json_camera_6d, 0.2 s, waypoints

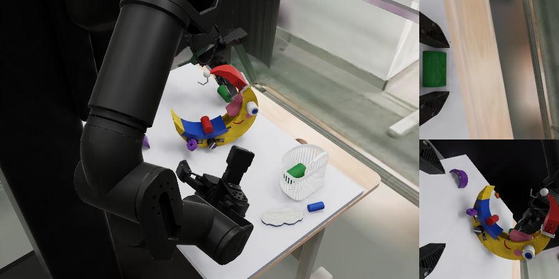R -14 74 1092, -25 -33 91, 88 31 35, 106. L 65 -162 1463, 34 56 75, 46 60 -65, 74. Camera 898, 0 -73 -68
{"right": {"position": [-0.014, 0.074, 1.092], "rotation": [0.399, -0.891, -0.218, 0.883, 0.308, 0.355], "gripper": 0.106}, "left": {"position": [0.065, -0.162, 1.463], "rotation": [0.822, -0.567, 0.051, 0.456, 0.603, -0.655], "gripper": 0.074}}

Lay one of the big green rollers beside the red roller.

{"right": {"position": [-0.014, 0.073, 1.092], "rotation": [0.398, -0.891, -0.217, 0.883, 0.308, 0.354], "gripper": 0.106}, "left": {"position": [0.066, -0.161, 1.464], "rotation": [0.823, -0.566, 0.049, 0.455, 0.604, -0.654], "gripper": 0.074}}
